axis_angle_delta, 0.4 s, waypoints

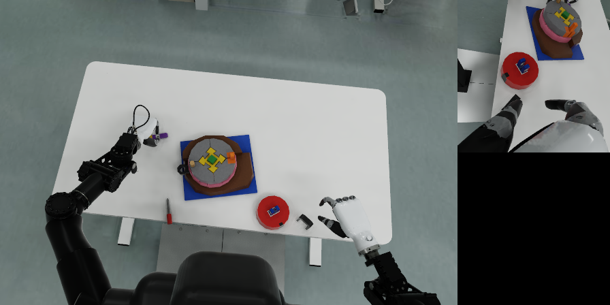R 297 -282 176, 27 64 -72, 94 -1 34, 27, tips 13 126 188, 15 174 205, -4 127 155, -24 136 149, -45 144 144. L 547 247 9, 14 -48 -87, 96 28 0, 15, tips 15 111 199, 12 162 213, 23 124 157, 41 135 149, 59 146 140. Camera 66 -23 1223, 34 1 -94, 9 -100 2

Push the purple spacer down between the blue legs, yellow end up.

right position: 0.3 5.2 2.1; rotation: -0.43 -0.49 0.75 18.7; gripper: 3.2; thumb: 0.0 0.1 0.0; index: 0.0 -0.1 0.0; little: 0.0 0.0 0.0
left position: -0.7 -1.2 5.1; rotation: -0.70 0.58 0.41 5.8; gripper: 0.0; little: 0.0 0.0 0.0
